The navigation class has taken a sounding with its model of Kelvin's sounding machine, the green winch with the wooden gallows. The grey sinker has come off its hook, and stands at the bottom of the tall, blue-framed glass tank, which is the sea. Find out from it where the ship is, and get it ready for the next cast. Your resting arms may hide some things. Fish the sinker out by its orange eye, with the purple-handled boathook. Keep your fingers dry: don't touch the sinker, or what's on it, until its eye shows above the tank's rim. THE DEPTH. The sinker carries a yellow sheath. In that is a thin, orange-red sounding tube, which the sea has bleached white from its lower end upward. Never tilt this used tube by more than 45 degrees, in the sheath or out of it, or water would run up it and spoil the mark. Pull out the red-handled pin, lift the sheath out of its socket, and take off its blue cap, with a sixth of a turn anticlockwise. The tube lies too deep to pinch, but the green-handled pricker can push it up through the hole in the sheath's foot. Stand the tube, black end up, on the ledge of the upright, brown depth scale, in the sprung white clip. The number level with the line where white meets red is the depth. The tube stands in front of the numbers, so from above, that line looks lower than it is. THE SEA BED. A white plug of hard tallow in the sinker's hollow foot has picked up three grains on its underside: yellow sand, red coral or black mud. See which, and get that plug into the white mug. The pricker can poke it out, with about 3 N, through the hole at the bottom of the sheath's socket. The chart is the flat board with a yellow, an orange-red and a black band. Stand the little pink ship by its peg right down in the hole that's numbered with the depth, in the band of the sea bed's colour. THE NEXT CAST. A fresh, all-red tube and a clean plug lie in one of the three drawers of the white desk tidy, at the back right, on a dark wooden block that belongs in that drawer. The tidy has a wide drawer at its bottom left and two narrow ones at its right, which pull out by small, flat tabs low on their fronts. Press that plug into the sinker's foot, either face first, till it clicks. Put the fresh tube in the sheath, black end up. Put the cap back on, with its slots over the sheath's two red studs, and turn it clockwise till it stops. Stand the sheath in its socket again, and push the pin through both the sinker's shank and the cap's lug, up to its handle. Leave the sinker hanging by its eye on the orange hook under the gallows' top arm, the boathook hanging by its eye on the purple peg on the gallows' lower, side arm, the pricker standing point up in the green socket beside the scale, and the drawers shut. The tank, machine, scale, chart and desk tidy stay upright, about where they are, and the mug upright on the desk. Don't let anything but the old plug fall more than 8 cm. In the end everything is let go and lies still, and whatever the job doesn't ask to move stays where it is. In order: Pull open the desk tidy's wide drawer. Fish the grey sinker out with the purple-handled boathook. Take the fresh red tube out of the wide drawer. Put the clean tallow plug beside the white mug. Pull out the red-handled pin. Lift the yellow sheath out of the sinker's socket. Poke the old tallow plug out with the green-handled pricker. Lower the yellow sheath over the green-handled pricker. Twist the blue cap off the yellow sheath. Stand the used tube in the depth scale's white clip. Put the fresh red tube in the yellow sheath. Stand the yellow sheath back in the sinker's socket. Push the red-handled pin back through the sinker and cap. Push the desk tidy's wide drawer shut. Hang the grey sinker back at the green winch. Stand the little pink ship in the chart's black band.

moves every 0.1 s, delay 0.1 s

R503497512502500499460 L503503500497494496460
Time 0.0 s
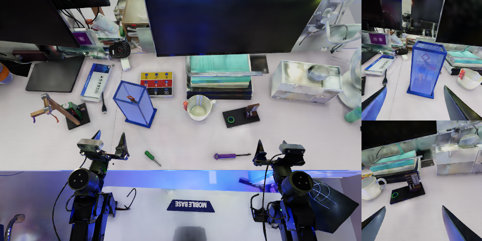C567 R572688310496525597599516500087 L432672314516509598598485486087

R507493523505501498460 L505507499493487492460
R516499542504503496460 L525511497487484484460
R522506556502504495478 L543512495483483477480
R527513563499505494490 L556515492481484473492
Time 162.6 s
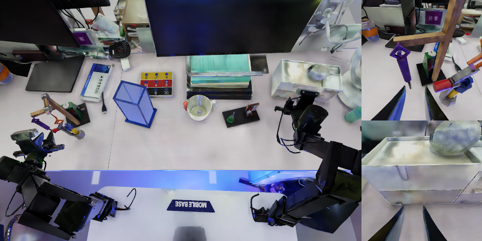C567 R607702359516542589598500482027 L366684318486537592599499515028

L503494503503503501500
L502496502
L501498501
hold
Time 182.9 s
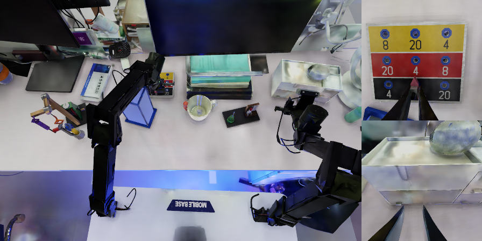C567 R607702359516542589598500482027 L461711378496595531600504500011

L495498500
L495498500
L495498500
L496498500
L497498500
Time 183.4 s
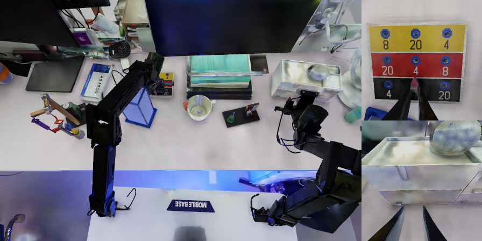C567 R607702359516542589598500482027 L460711378496595531600504500011

L499498500
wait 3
L500495500499500501490
L500491499
L501490500500500500490
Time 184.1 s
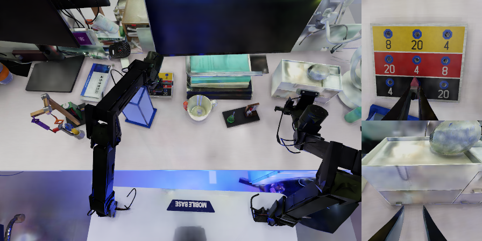C567 R607702359516542589598500482027 L459708378494595531600506500011

L504491500
L505492501
L504496501
L504500501
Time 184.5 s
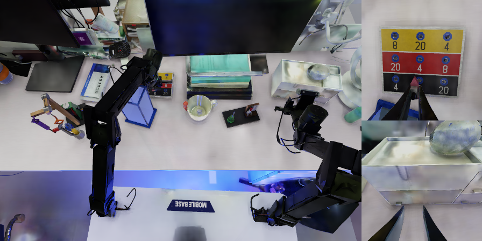C567 R607702359516542589598500482027 L459706378493595530600507501011

L505500501
L505500501
L504500501
L504501501
L504501500
L503501500
L502501501
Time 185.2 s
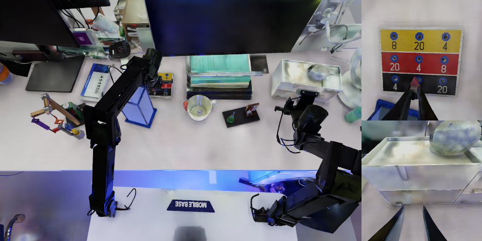C567 R607702359516542589598500482027 L459706378495595530600506500011

hold
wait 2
L507501503502500499490
L513501507503500499490
L517501510504500499490
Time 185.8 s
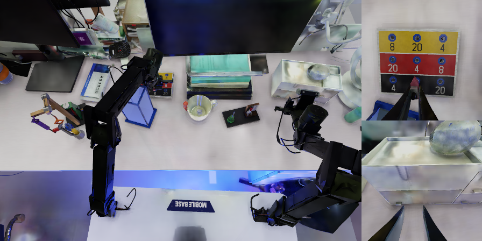C567 R607702359516542589598500482027 L461706379496595532600504500011

L516502510503499500490
L512501511504499500490
L509501510503499500490
L504501507
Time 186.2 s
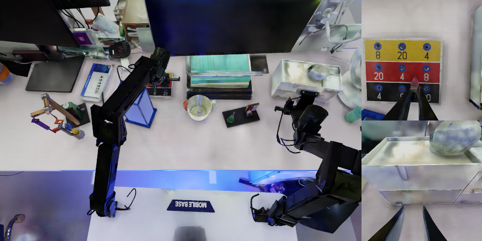C567 R607702359516542589598500482027 L468706382498593536600503499011

L503501506502498501490
L503501506502498501490
L504502506502499500490
L502501505
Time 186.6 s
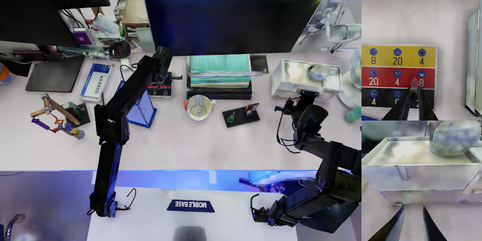C567 R607702359516542589598500482027 L470706385498592538600502500011

L502501505502499500490
L503501506
L504501506502499500490
L502501504
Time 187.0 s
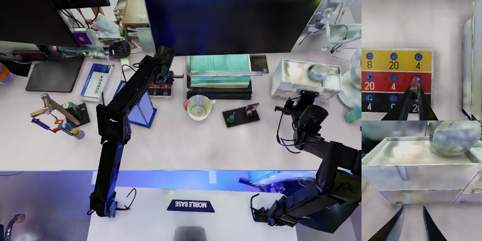C567 R607702359516542589598500482027 L472707387499592540600501499011

L500501502
hold
L498501501
hold
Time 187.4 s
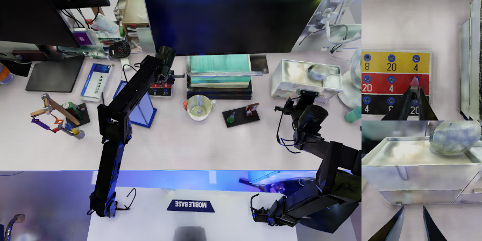C567 R607702359516542589598500482027 L473707387499591541600501500011

hold
hold
hold
hold
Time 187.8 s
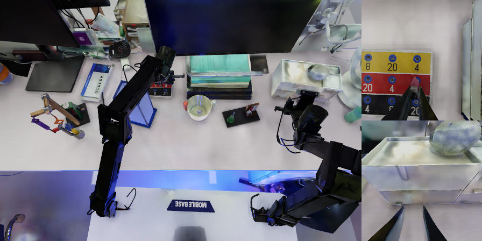C567 R607702359516542589598500482027 L472707387498591541600502500011

hold
L500502500
L501504500
L501507500
L500508500
L500509500
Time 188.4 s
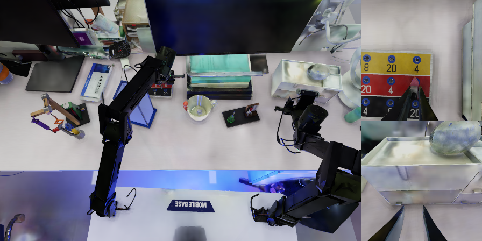C567 R607702359516542589598500482027 L472708388498591541600502501011

L499509500
L499507499
L500504500
hold
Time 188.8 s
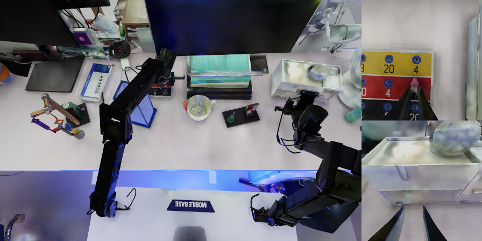C567 R607702359516542589598500482027 L472710388498591541600502501011

hold
hold
L500501500500500500514
L500500500500500500506
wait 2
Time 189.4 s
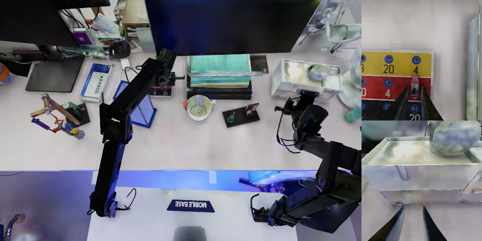C567 R607702359516542589598500482027 L472711388498591541600502501017

hold
hold
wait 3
L500500499500500500513
L500501499500500500513
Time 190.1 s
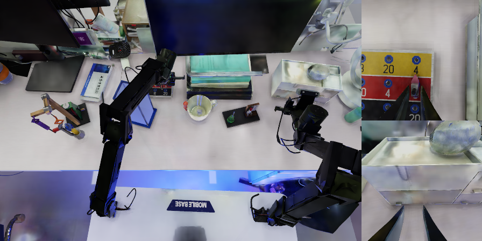C567 R607702359516542589598500482027 L472711388498591541600502501022

L500500500500500500507
hold
hold
hold
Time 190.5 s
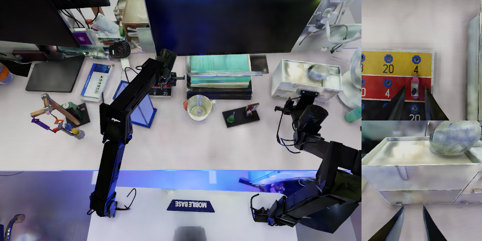C567 R607702359516542589598500482027 L472711388498591541600502501029

L500496496
L501491492
L503488487
L505487484
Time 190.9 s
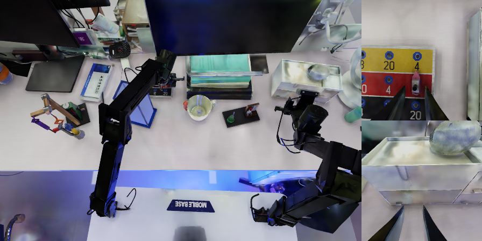C567 R607702359516542589598500482027 L472709385498592540600502500029

L506491481
L506493479
L504495487
L507489490
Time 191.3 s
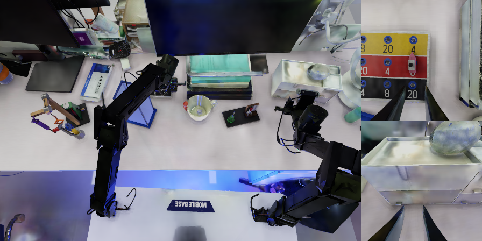C567 R607702359516542589598500482027 L474708377498592540600502500029

L509486489
L512482488
L513483489
L506489494
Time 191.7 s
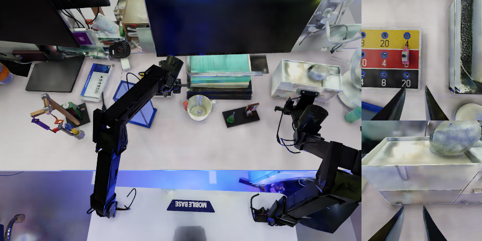C567 R607702359516542589598500482027 L479703374499591541600502500029

L500493497
L497496499
L497497499
L497496499
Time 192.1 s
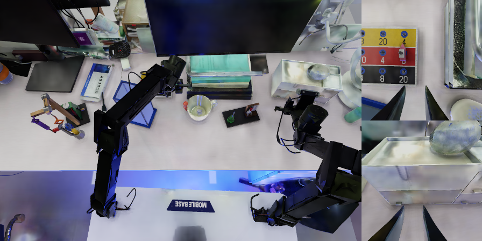C567 R607702359516542589598500482027 L480702373498591541600502500029

L497497500
L498498499
hold
hold
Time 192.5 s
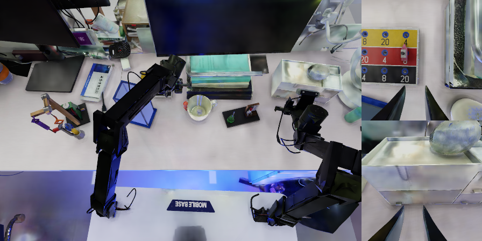C567 R607702359516542589598500482027 L479701373498591541600502501029

hold
hold
hold
hold
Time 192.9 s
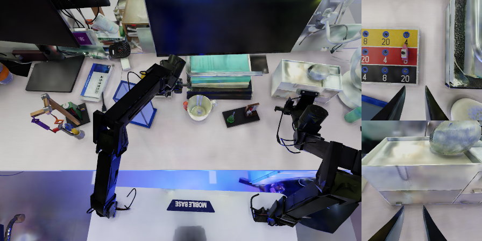C567 R607702359516542589598500482027 L479701373498591541600502501029

hold
hold
hold
hold
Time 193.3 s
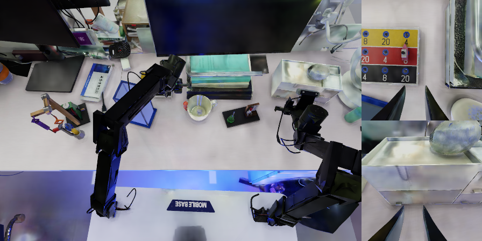C567 R607702359516542589598500482027 L479701373498591541600502501029

hold
hold
hold
hold
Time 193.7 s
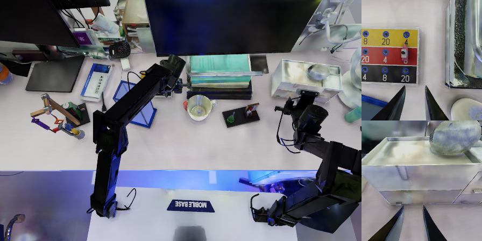C567 R607702359516542589598500482027 L479701373498591541600502501029

done
